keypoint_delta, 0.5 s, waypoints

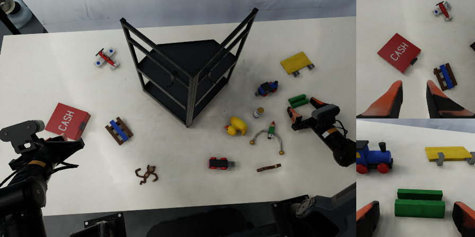R 442 858 332, -33 39 86, 93 0 36, 91. L -311 623 147, -15 77 61, 95 -5 30, 28. Camera 874, -1 95 31, 100 1 0

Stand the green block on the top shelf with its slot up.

R496504514497496502507497501 L500500500495500499504500501
